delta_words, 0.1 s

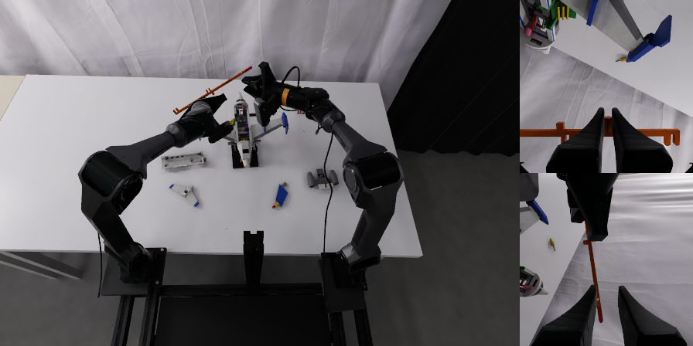R -20 614 638, -81 24 54, -20 -97 14, 23. L -168 703 634, -19 60 78, -86 29 -43, 8. Camera 918, 2 87 49, 100 -2 0

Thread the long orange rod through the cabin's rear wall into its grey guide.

R tipaway 0 close 1 L right 11 up 24 near 2 tipaway 5 cw 4 tipleft 4 close 8
